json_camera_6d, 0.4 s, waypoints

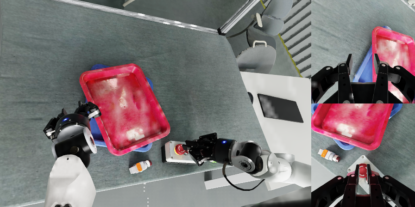R 108 143 765, -72 0 70, 59 -53 61, 18. L -229 15 625, -33 -36 87, 89 -42 17, 45. Camera 748, 44 -42 -79
{"right": {"position": [0.108, 0.143, 0.765], "rotation": [-0.370, -0.848, -0.380, 0.591, -0.530, 0.609], "gripper": 0.018}, "left": {"position": [-0.229, 0.015, 0.625], "rotation": [-0.308, -0.835, -0.455, 0.892, -0.420, 0.166], "gripper": 0.045}}

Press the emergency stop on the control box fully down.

{"right": {"position": [0.104, 0.147, 0.773], "rotation": [-0.371, -0.847, -0.381, 0.591, -0.532, 0.607], "gripper": 0.000}, "left": {"position": [-0.229, 0.015, 0.625], "rotation": [-0.308, -0.835, -0.455, 0.892, -0.420, 0.166], "gripper": 0.046}}
